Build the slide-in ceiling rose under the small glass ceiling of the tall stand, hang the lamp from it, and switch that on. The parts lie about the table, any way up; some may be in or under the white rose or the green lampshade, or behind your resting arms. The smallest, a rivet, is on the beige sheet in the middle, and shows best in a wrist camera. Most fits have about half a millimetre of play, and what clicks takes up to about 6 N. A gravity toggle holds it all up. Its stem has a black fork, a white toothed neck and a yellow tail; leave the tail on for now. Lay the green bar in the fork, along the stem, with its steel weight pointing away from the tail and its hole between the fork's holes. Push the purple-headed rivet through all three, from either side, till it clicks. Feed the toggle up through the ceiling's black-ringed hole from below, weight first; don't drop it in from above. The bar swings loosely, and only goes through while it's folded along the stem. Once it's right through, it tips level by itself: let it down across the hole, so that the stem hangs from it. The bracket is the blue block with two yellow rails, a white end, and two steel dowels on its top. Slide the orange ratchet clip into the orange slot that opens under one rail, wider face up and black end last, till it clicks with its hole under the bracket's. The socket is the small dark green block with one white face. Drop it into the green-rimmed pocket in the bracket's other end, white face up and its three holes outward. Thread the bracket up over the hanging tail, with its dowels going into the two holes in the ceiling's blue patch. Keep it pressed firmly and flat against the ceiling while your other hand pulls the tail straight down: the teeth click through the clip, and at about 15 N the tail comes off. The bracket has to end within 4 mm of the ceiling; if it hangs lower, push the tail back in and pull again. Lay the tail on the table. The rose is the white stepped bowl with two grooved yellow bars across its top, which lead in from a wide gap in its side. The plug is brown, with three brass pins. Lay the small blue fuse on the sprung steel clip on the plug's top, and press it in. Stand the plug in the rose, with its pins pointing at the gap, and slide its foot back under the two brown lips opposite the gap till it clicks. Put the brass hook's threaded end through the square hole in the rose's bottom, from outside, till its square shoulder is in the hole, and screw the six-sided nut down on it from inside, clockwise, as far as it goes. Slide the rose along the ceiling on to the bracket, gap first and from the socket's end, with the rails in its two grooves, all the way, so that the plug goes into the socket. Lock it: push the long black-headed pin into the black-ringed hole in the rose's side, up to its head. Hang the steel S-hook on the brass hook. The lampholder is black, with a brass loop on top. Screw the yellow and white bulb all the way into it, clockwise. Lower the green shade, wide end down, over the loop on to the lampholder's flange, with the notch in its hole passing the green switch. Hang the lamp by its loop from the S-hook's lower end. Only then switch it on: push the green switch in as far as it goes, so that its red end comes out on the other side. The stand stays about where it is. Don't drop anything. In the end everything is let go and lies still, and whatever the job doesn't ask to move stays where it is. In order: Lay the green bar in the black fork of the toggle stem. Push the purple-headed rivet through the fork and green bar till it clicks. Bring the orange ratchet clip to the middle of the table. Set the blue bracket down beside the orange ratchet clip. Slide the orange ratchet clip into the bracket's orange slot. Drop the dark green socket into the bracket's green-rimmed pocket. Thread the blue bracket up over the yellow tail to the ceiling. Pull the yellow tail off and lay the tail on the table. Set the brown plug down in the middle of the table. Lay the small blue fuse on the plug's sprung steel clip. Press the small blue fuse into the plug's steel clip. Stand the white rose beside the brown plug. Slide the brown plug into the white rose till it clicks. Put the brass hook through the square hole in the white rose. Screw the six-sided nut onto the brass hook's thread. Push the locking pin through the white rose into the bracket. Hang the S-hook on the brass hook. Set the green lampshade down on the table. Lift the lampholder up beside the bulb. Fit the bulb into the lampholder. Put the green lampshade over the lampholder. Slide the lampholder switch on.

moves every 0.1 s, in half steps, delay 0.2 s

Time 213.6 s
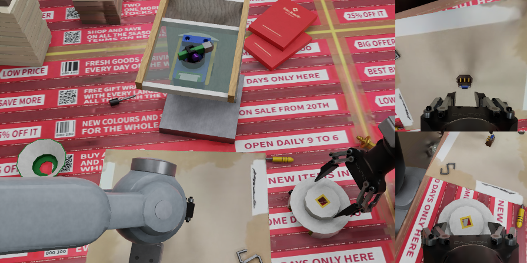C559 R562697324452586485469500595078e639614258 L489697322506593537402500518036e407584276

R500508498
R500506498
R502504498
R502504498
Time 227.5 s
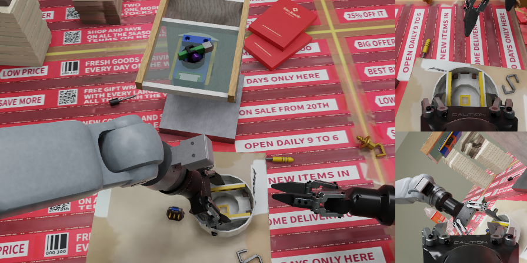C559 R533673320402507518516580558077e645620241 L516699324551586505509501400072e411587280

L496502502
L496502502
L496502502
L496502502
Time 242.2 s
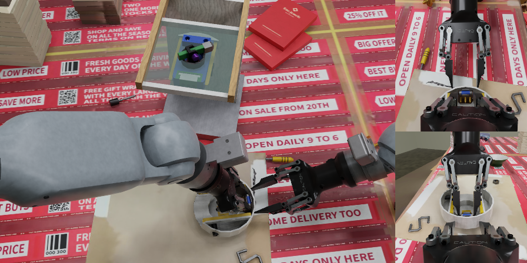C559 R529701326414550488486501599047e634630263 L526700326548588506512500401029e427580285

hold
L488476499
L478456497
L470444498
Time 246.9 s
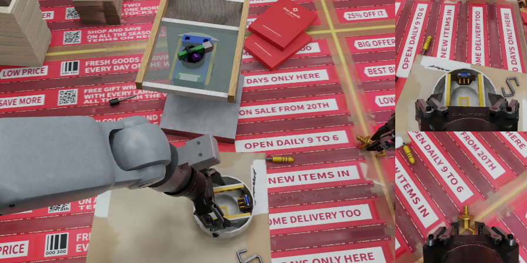C559 R596706360475596516552499585029e636613264 L517700324549587506515498401086e420578281

L504498502
L504498502
hold
hold
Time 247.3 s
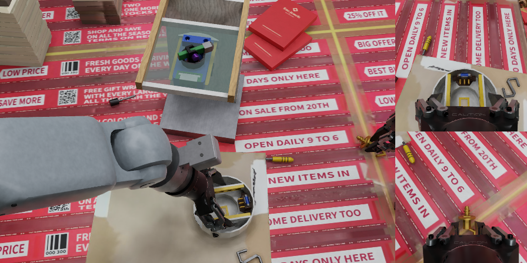C559 R596707360476596516552499585029e636611264 L517700324549587506515498401086e420578281

hold
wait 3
R500500500500498500471 L500502500500498500471
R500500500500498500471 L500502500500498500471
R502500500500500500481 L500500498500500500478
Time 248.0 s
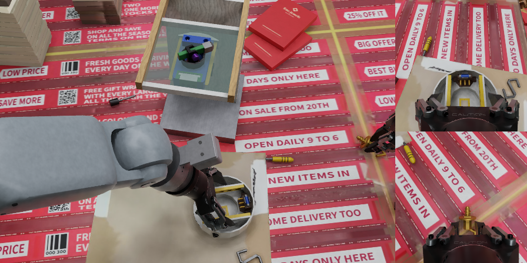C559 R596707360475596516551499586019e636611264 L518700325549587506515498401079e420578281

R504500500500502500487 L500500496500502500486
R504500500500502500487 L500500496500500500486
R504500500500500500487 L500500496500500500485
hold
hold
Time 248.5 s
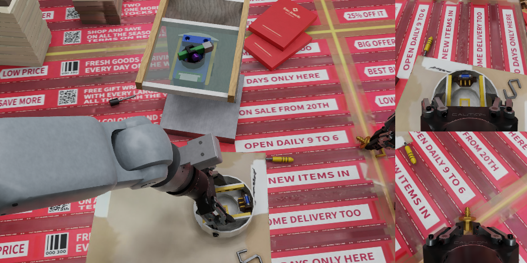C559 R595707360475596516551499586015e636611264 L518700325549587507516499401072e420578281

R504502500
R504502500
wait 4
R504478500 L498480502
R502456500 L498458502
R463440478497488508490 L480434497506516506490
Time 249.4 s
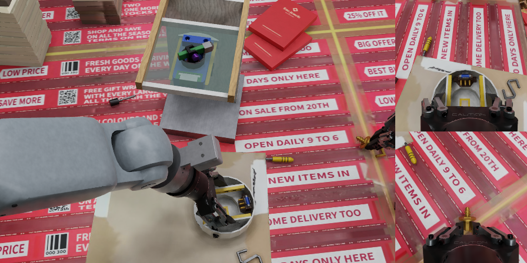C559 R596706359475596515551500586015e636611264 L517699324549587506515498401072e420576280

R421440449495474514490 L461426483509534515490
R396448435495464520490 L447426485513542517490
R388456433494460524490 L445430482511544517490e489450455
R384470434496462530490 L445436480509546515490e485462459
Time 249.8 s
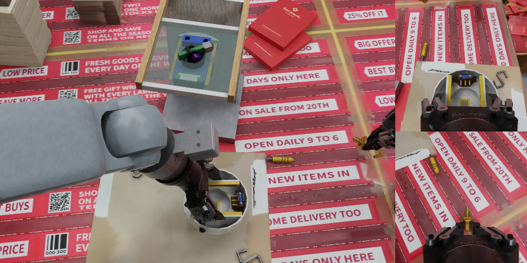C559 R587697353468594509541505591015e637609262 L512687321543590502499503400072e419568275

R380480436500464534490 L453436483507546508490
R378492436502466538490 L457442485506544506490
R378498436501466542490 L457450485504542506490
R380504440501468544490 L461458483502542504490
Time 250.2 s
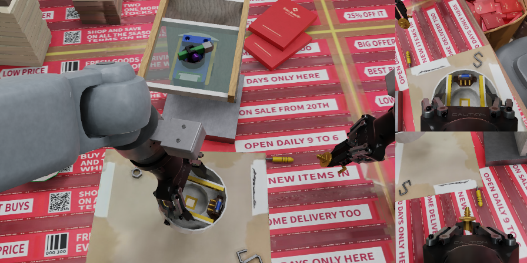C559 R563691340447585497513512598015e637610262 L501674316534594494464507407072e417560267

R377506442501470544490 L463464484500540502490
R377508442501474544490 L467472482498536502490
R375508444499476544490e474558532 L469478482498532502490
R377506442497478544490e468568534 L471484480496530502490e486512501
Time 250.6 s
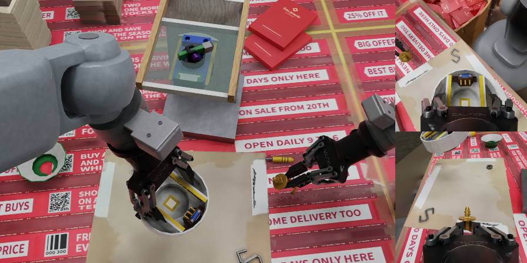C559 R539691329425564484488510599015e634616266 L493666311528595484437505422072e415557263

R377502446497480544490 L473488478494528502490e488514503
R379500448497484542490 L477496476492526499490
R379496448495484542490 L475500476492526499490
R379492446495486540490 L475506476492524499490
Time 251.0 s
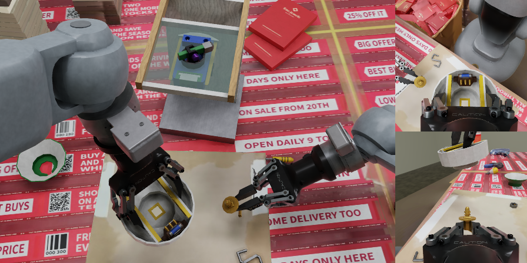C559 R510692317411534470469502595015e626630274 L486664304521594473420501440072e413559263

R381490446496488538490e440586522 L477508476492522499490e512498507
R389484449496492536490e441586512 L479512477492518499490e514494507
R397482453496494534490 L479512479492516501490
R422486465496496524490 L485510483492512501490
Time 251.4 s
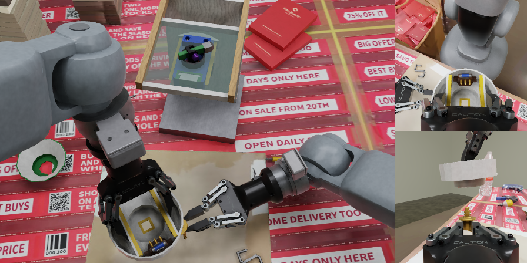C559 R486689306408508462461494592015e615644280 L481666299516592465411498454072e414560264

R442488474497498518490 L491510487494508500490
R474492492497500508490e482530493 L496504496
R492496497e495520492
R500496504
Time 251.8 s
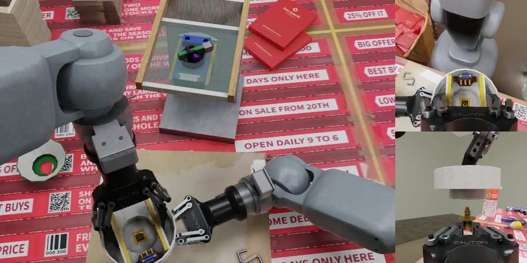C559 R474688300409496459460491591015e608653281 L479667296514591460409496459072e414561266

hold
hold
L496508502
L492514499502500498490
L494518500502498496490
